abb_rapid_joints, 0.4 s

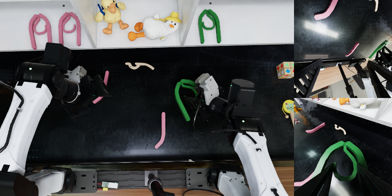R joints -5 63 27 -16 -37 -29, 270 -172 110, 54 55 -64, 64 -76 -12, 46. L joints -7 85 67 -70 32 -32, 243 127 155, -4 -52 -85, 42 -78 46, 92. Camera 67 -9 891, 24 -2 -97, -2 -100 1
T_ROB_R: MoveAbsJ [-4.5,63.3,26.7,-15.6,-36.8,-29.4], vmax, fine, tool0;
T_ROB_R: g_MoveTo 46.1;
T_ROB_L: MoveAbsJ [-7.2,85.0,67.1,-70.0,31.5,-32.5], vmax, fine, tool0;
T_ROB_L: g_MoveTo 92.0;

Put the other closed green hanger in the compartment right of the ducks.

T_ROB_R: MoveAbsJ [-13.1,69.6,35.5,-17.0,-34.2,-28.9], vmax, fine, tool0;
T_ROB_R: g_MoveTo 0.5;
T_ROB_L: MoveAbsJ [4.7,83.6,64.5,-70.6,20.5,-1.5], vmax, fine, tool0;
